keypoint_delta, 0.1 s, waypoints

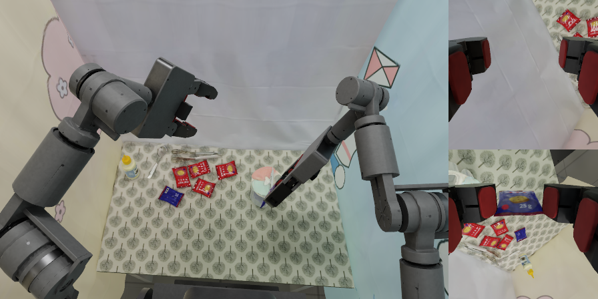R 176 952 362, -42 88 -20, -52 -42 -75, 48. L -70 726 542, 32 82 48, -54 57 -62, 106. Camera 1261, 0 87 49, 100 0 0

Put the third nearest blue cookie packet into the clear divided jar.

R504495501502497503515512512 L504499498500499500500499500
